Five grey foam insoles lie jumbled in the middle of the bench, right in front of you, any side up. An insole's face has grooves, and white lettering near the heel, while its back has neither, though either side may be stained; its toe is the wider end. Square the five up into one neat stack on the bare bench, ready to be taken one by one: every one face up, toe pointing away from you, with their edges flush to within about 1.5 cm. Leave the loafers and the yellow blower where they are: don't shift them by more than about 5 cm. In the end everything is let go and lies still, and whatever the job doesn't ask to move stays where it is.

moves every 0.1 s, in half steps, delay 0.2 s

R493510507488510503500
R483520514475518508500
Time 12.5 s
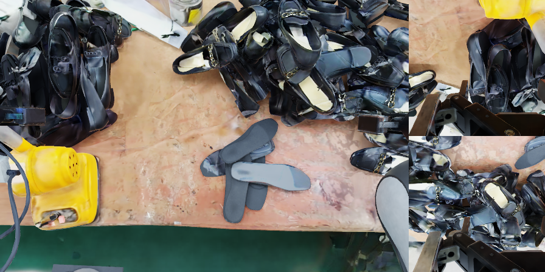C567 R590640317504586550400503503088e570601168 L409645324502589546400501503087e418601175

R466538527467526511500
R452546543465528509500
R448546551469526509500
R445552553471524509500
R444556549475522508500
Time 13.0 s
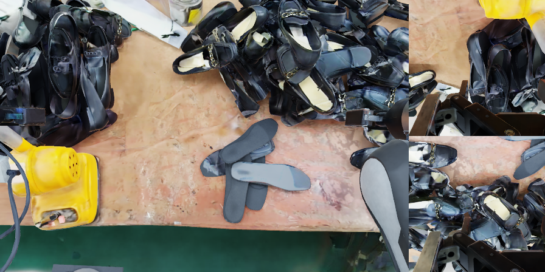C567 R586646319505592539401500514088e569594174 L409645324502589546400501503087e418601175

R442556548477522508500
R457538536485516507500
R453538538486516505500
R451542539489516507500
R442552544488518505500
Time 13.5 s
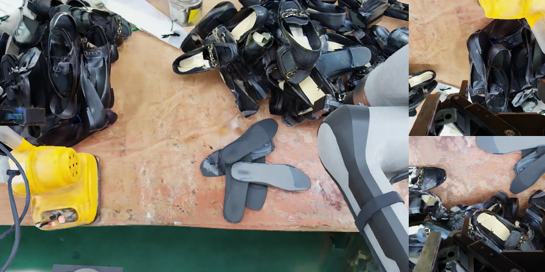C567 R576658326506597524403500525088e568583191 L409645324502589546400501503087e418601175

R453540536492514505500
R451546539492516505500
R447548537493516507500
R441556540491518507500
R453542533492514505500
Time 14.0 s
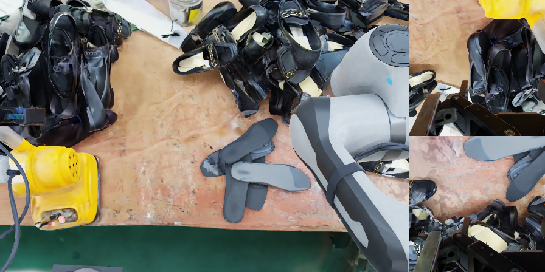C567 R568668330507598516406501533088e567579202 L409645324502589546400501503087e418601175

R449548535492514505500
R447552535492516505500
R439560536492518505500
R451546531494514505500
R448552529494514505500
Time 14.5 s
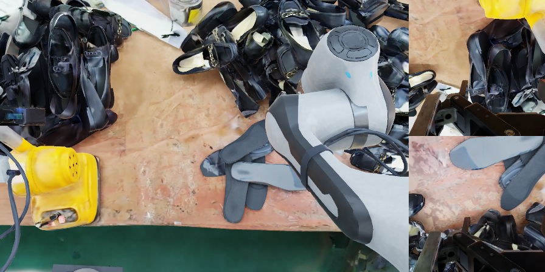C567 R560678333507599510408503540088e566576213 L409645324502589546400501503087e418601175

R448556529494516505500
R442564527494518505500
R454548524494514503500
R452552525494514503500
R452556525494516503500
